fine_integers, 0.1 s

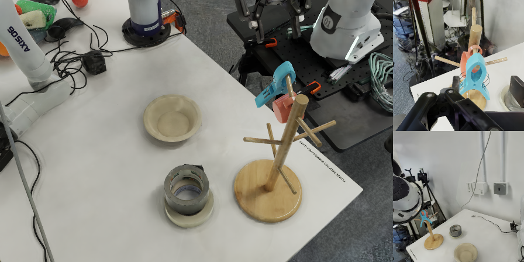R 383 161 367, 24 79 -57, 96 -27 3, 66. Camera 761 551 823, -26 -50 -83, -88 47 0
38280,16096,36720,-18912,-14541,-10164,6579

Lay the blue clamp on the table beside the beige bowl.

38399,16240,36479,-18898,-14541,-10141,6642
